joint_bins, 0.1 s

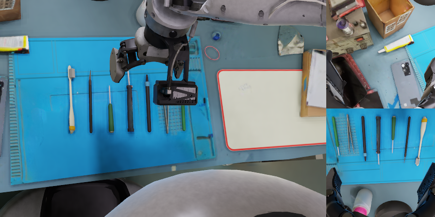R joints -145 96 125 -83 -88 -38 -52, 314 -18 170, -38 0 -92, 0 100 0, 120. L joints 109 -79 -122 -134 51 -30 -61, 356 336 219, 78 -24 -58, -29 -96 -1, 121. Camera 141 191 852, 15 -33 -93, -6 -94 33

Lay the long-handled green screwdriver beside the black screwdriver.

128 128 128 127 128 128 129 255 128 128 128 128 128 128 128 255
